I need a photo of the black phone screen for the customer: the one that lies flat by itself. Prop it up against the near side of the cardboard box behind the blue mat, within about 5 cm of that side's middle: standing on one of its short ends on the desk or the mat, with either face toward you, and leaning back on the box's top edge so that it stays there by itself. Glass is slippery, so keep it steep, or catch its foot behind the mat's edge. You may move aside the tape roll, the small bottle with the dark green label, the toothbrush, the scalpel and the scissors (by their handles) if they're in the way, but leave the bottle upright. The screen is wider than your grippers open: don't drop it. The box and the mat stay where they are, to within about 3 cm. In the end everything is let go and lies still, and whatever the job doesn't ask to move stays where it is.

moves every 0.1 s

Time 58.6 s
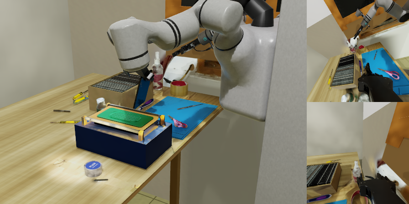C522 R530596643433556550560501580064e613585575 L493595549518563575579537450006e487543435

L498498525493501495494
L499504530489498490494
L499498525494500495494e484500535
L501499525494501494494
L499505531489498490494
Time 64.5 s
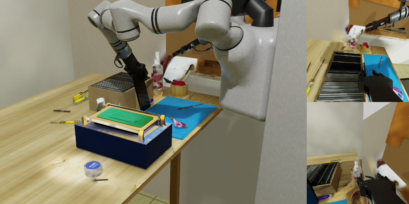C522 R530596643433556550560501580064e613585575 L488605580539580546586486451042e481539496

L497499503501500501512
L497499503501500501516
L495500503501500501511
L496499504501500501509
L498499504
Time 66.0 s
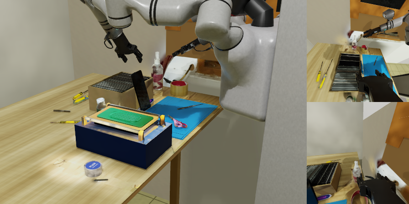C522 R530596643433556550560501580064e613585575 L481585571538580547586488451063e477528488

hold
hold
hold
hold
hold
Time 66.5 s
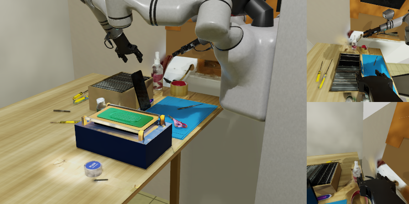C522 R530596643433556550560501580064e613585575 L481585571538580547586488451063e477528488

hold
hold
hold
hold
hold
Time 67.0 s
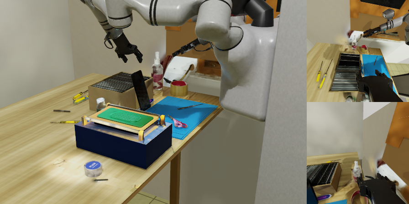C522 R530596643433556550560501580064e613585575 L481585571538580547586488451063e477528488

hold
hold
hold
hold
hold
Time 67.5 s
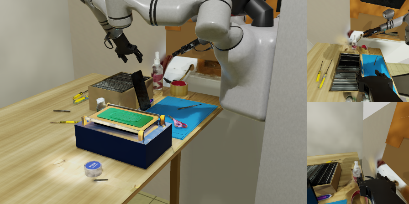C522 R530596643433556550560501580064e613585575 L481585571538580547586488451063e477528488

done
